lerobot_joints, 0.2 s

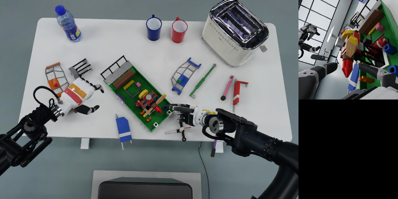R joints 90 -33 -34 88 57 -7 -9, 432 -81 124, 27 95 -16, 38 -26 -89, 32, tips -8 104 205, -9 160 209, -16 119 145, -37 123 145, -55 128 144. L joints -46 60 -27 -99 92 2 -4, 428 191 193, 7 -46 -89, 88 -40 27, 54, tips -16 108 186, -13 188 188, 1 134 131, 21 141 129, 39 150 128. Camera 182 -12 1023, 29 1 -96, 4 -100 0
{"right_j1.pos": 90.2, "right_j2.pos": -32.9, "right_j3.pos": -34.1, "right_j4.pos": 88.3, "right_j5.pos": 57.2, "right_j6.pos": -6.9, "right_j7.pos": -9.2, "right_grip.pos": 31, "right_thumb_x.pos": -7.6, "right_thumb_y.pos": 104.5, "right_thumb_z.pos": 204.6, "right_index_x.pos": -8.9, "right_index_y.pos": 159.8, "right_index_z.pos": 208.7, "right_middle_x.pos": -16.1, "right_middle_y.pos": 119.1, "right_middle_z.pos": 144.9, "right_ring_x.pos": -36.5, "right_ring_y.pos": 123.4, "right_ring_z.pos": 144.8, "right_little_x.pos": -55.0, "right_little_y.pos": 128.1, "right_little_z.pos": 144.2, "left_j1.pos": -45.6, "left_j2.pos": 59.7, "left_j3.pos": -27.4, "left_j4.pos": -98.6, "left_j5.pos": 92.1, "left_j6.pos": 2.1, "left_j7.pos": -4.1, "left_grip.pos": 57, "left_thumb_x.pos": -16.1, "left_thumb_y.pos": 108.0, "left_thumb_z.pos": 185.7, "left_index_x.pos": -12.7, "left_index_y.pos": 187.9, "left_index_z.pos": 187.7, "left_middle_x.pos": 1.1, "left_middle_y.pos": 134.2, "left_middle_z.pos": 130.9, "left_ring_x.pos": 20.6, "left_ring_y.pos": 141.0, "left_ring_z.pos": 129.4, "left_little_x.pos": 38.6, "left_little_y.pos": 150.0, "left_little_z.pos": 128.4}

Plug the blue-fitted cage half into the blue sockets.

{"right_j1.pos": 90.9, "right_j2.pos": -32.4, "right_j3.pos": -34.9, "right_j4.pos": 87.8, "right_j5.pos": 54.6, "right_j6.pos": -6.8, "right_j7.pos": -8.6, "right_grip.pos": 30, "right_thumb_x.pos": -7.6, "right_thumb_y.pos": 105.3, "right_thumb_z.pos": 204.5, "right_index_x.pos": -8.9, "right_index_y.pos": 159.0, "right_index_z.pos": 208.4, "right_middle_x.pos": -16.1, "right_middle_y.pos": 119.1, "right_middle_z.pos": 144.8, "right_ring_x.pos": -36.5, "right_ring_y.pos": 123.4, "right_ring_z.pos": 144.8, "right_little_x.pos": -55.0, "right_little_y.pos": 128.1, "right_little_z.pos": 144.2, "left_j1.pos": -44.5, "left_j2.pos": 63.8, "left_j3.pos": -28.2, "left_j4.pos": -97.8, "left_j5.pos": 89.0, "left_j6.pos": 1.6, "left_j7.pos": -7.5, "left_grip.pos": 63, "left_thumb_x.pos": -16.1, "left_thumb_y.pos": 108.3, "left_thumb_z.pos": 185.7, "left_index_x.pos": -12.7, "left_index_y.pos": 187.7, "left_index_z.pos": 187.6, "left_middle_x.pos": 1.1, "left_middle_y.pos": 134.2, "left_middle_z.pos": 130.9, "left_ring_x.pos": 20.6, "left_ring_y.pos": 141.0, "left_ring_z.pos": 129.4, "left_little_x.pos": 38.6, "left_little_y.pos": 150.0, "left_little_z.pos": 128.4}
